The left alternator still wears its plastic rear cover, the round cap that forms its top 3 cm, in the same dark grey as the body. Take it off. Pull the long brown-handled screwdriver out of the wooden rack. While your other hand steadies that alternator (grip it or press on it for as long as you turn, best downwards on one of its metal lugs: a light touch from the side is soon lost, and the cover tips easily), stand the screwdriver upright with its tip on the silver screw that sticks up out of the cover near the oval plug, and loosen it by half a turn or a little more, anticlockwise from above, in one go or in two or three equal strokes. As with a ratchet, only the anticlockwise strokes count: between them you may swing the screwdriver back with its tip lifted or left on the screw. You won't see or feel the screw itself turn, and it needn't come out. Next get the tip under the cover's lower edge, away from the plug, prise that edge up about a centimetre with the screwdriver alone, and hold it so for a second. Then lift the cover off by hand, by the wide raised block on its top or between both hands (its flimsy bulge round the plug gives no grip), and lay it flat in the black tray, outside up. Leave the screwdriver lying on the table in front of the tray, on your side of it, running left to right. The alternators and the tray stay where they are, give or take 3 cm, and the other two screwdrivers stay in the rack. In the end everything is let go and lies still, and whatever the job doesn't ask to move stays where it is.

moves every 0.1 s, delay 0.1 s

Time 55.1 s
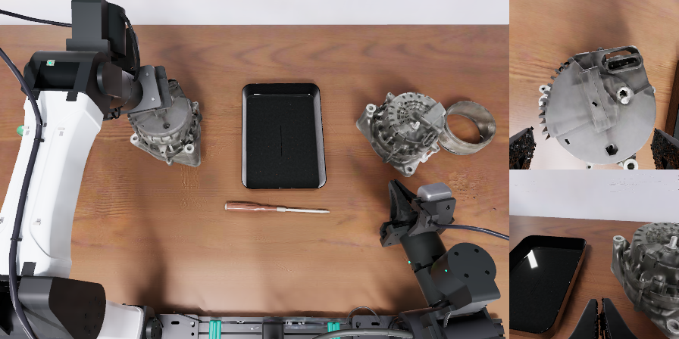C572 R565653297479521595598502521000 L453644336497590543599495516076

L491506506498500504500
L491506506498500503500
L491506506498500503500
L491506507498500503500
L492506507498499503500
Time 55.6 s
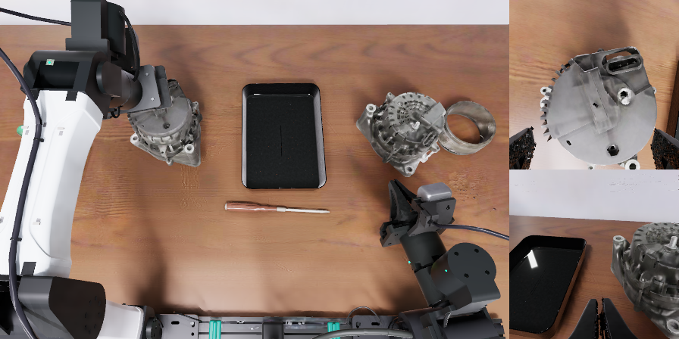C572 R565653297479521595598502521000 L453644336497590543599496516076

L492506506498499503500
L492507505498499503500
L492506505498499503500
L492507505498499503500
L492507505498499503500
L492513506496499503500
L492519506494499503500
L492528506491499503500
L492533506489499503500
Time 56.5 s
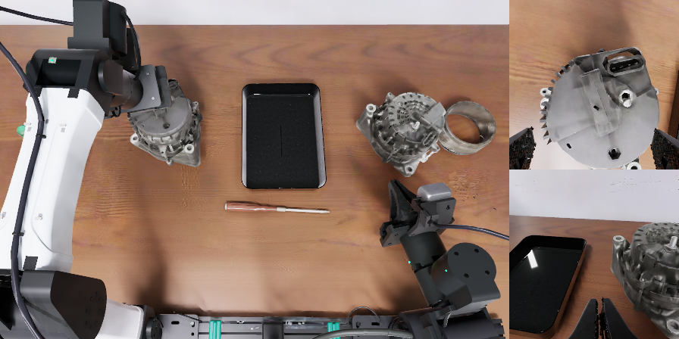C572 R565653297479521595598502521000 L453647337497591540599497516076

L492533505489499503500
L492530504489499503500
L492524503491499503500
L492519504493499503500
L492514504494499503500
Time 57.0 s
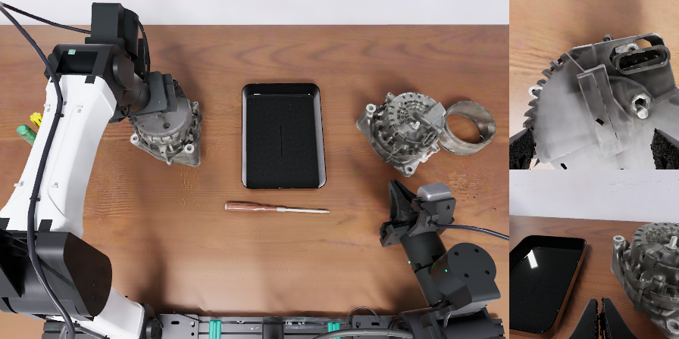C572 R565653297479521595598502521000 L453656337496595531599499516076

L492512503495499502500
L492511503496499502500
L492510502496499502500
L492509502496499502500
L492509503497499502500
L492509503497499502500
L492509503497499502500
L492509503497499502500
L492509503497499502500
L492509503497499502500
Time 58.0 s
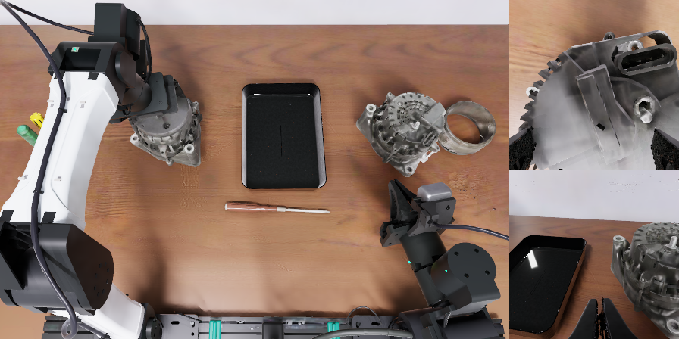C572 R565653297479521595598502521000 L453657337496596529599499516076

L493507502497500502500
L495504501
L497502500
L498502499
L498502499
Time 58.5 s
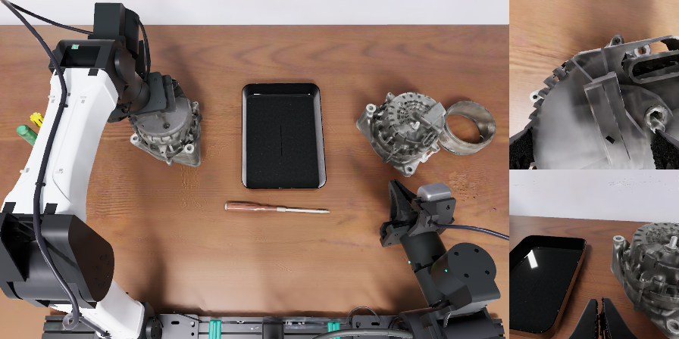C572 R565653297479521595598502522000 L451659338495596527599500517076

L498502499
L498502499
L498502499
L498502500
L498502500
L498502500
L499502499
L499502499
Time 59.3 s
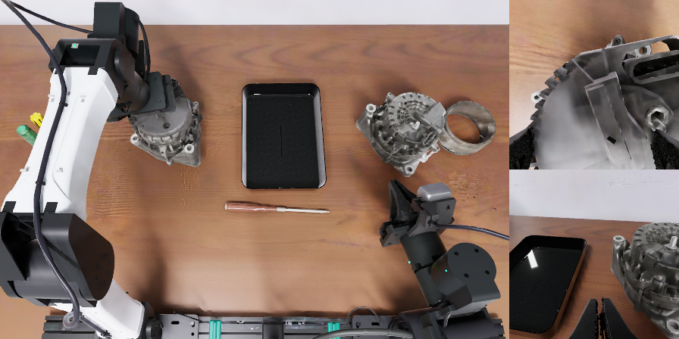C572 R565653297478521595598502522000 L451659338495596527599501516076

L499502499499499501460
L499502499499499501460
L499502499499499501460
L500502499500500500460
L500502499500500500460
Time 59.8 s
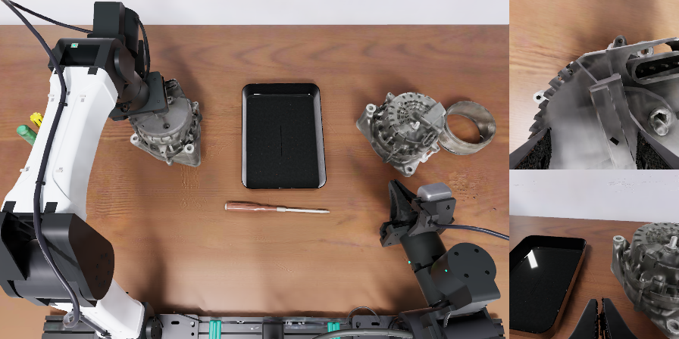C572 R565653297478521595598502522000 L451658338494596527599501516054

L500503499499500500460
L500499499
L500495499
L500489500
L500483501
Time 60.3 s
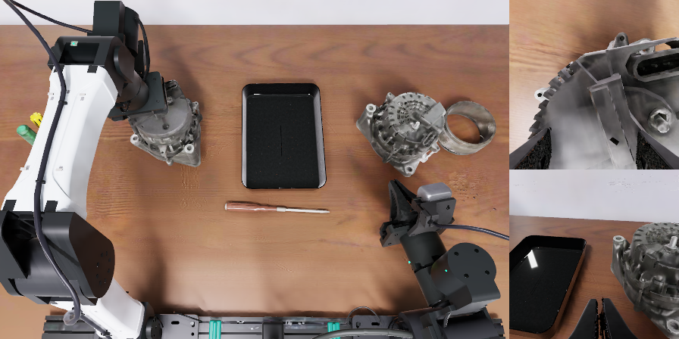C572 R565653297478521595598502522000 L451658337494597524599502516054

L501476503
L501471503503500500490
L501472503503500500490
L502474503503500499490
L502480503
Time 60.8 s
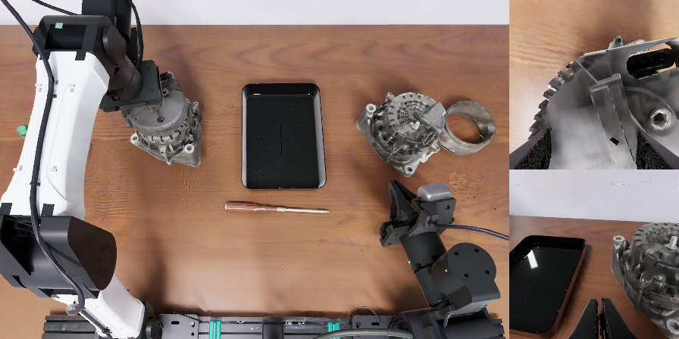C572 R565653297478521595598502522000 L450648337493597524599503517054

L502485503
L502491502
L502495502
L502496501
L502496501
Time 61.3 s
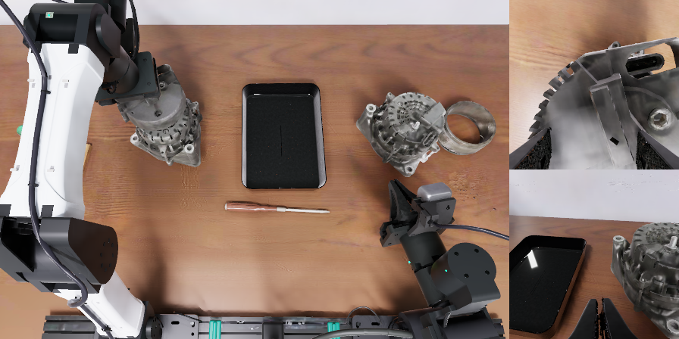C572 R565653297478521595598502522000 L450646338493597525599503517054

L502496501
L502496501
L502496501
L502496501
L503496501
L503496500
L502496500
L502496500
L503496500
L519498498
L536500495
L555502492501501499490
L567505489
L569504489
L567504490501497498490
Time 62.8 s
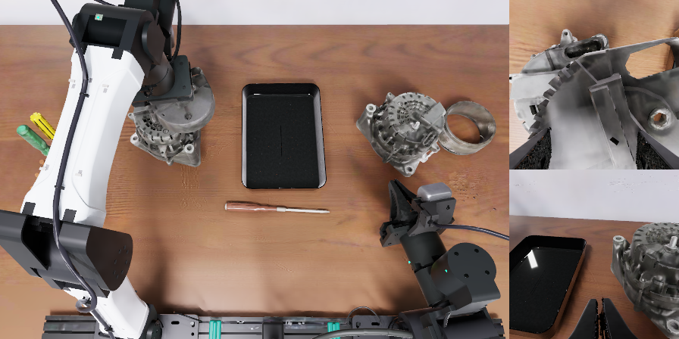C572 R565653297478521595598502522000 L470646336494596526599503511054

L566510492501496498490
L566513495503496498490
L564520493502496498490
L562526493502496498490
L556534492501496499490
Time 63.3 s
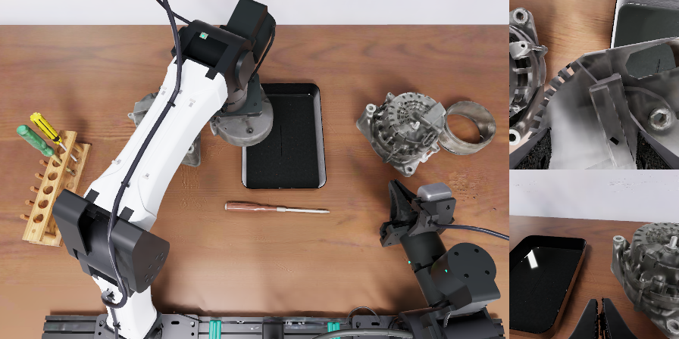C572 R565653297478521595598502522000 L497654332494597525600504509054

L551539491501496500490
L538547490500496500490
L528554490499496501490
L513557491498496501490
L505557491498497501490
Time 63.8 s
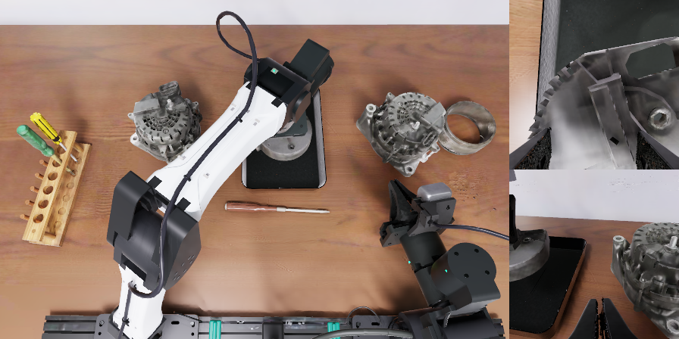C572 R565653297478521595598502522000 L514672332495596528599502510054

L500552491498497502490
L499546490498498502490
L500536491
L501528491
L502521492
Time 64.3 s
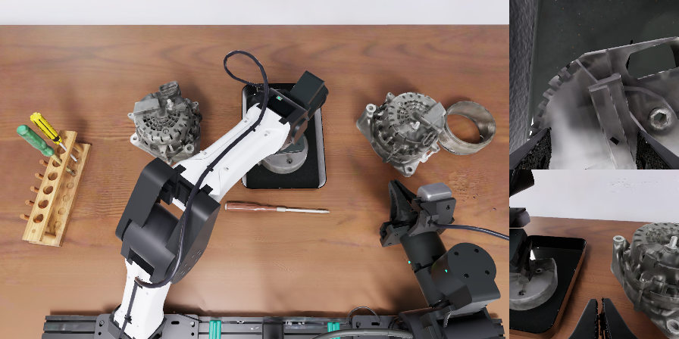C572 R565653297478521595598502522000 L513688331493596527599504512054

L502518492
L501515491
L501513491
L502510492
L502509492
